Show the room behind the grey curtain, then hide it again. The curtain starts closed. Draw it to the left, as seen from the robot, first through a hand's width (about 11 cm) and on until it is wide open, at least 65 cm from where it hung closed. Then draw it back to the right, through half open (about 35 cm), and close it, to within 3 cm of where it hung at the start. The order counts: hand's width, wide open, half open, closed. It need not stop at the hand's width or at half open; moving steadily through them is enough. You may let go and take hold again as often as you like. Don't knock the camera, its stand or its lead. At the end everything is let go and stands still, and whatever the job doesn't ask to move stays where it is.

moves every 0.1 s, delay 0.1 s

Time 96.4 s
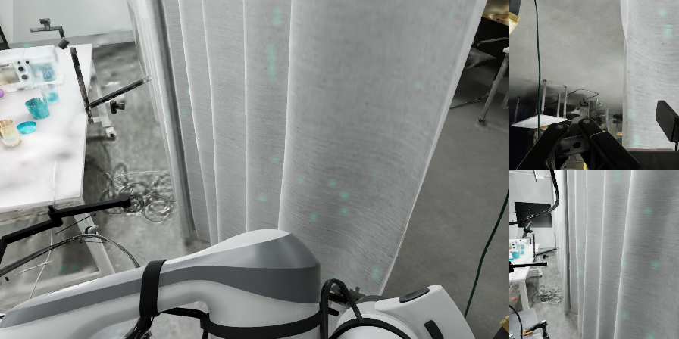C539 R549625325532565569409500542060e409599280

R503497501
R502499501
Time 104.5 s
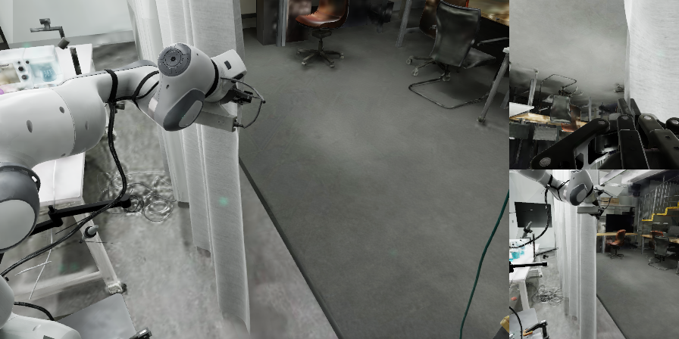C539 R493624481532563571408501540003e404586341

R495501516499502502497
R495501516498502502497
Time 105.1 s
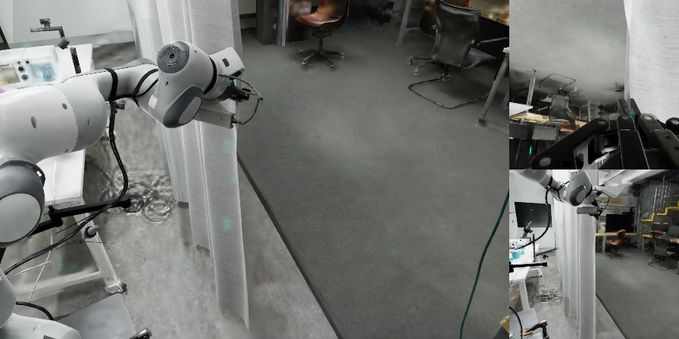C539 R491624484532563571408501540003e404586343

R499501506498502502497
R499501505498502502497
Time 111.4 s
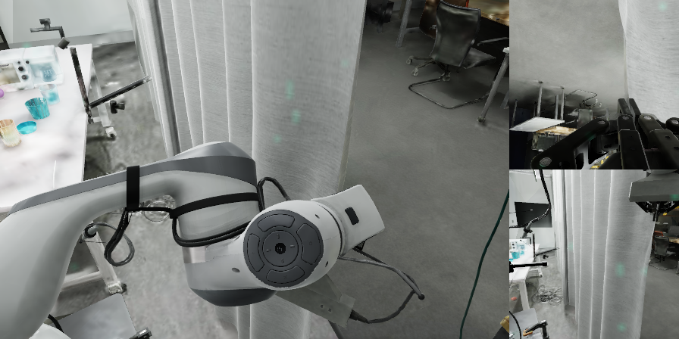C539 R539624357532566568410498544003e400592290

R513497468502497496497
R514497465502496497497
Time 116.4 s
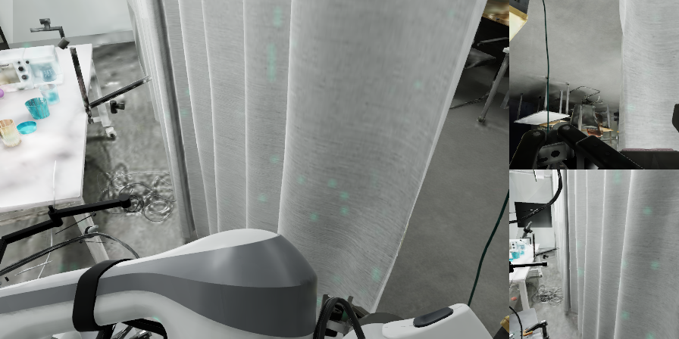C539 R545611311532565569409501542086e407597282

R500501502
R500501502
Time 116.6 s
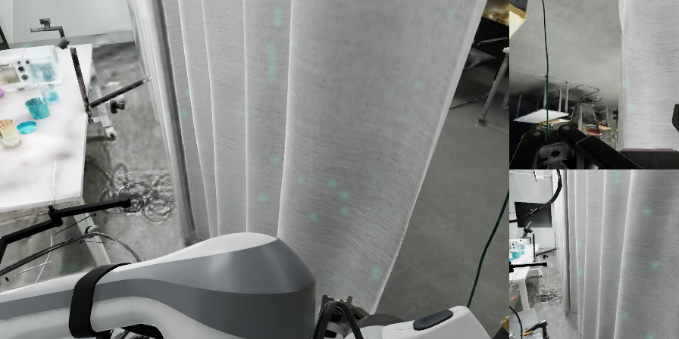C539 R545611311532564570409501542086e407597282

R500502503
R500502503
R500502502
R500502502
R500502502
R500502502
R500502502
R500502502
hold
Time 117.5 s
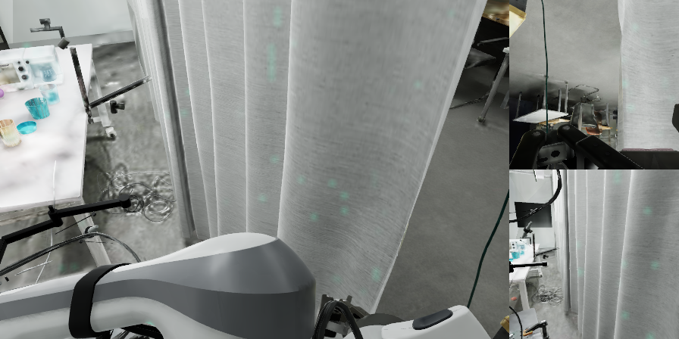C539 R545612312532564570409500542086e407597282

hold
hold
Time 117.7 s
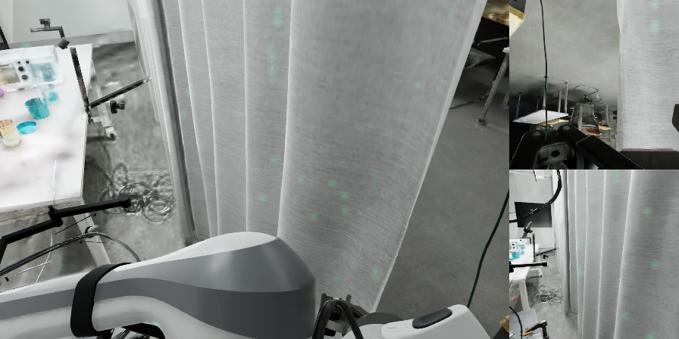C539 R545612312532564570409500542086e407597282

hold
hold
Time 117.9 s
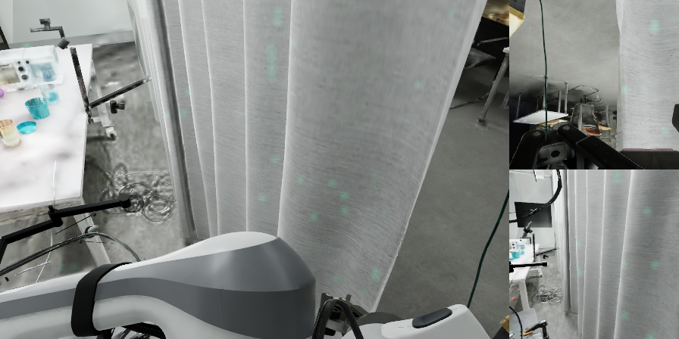C539 R545612312532564570409499542086e407597282

done
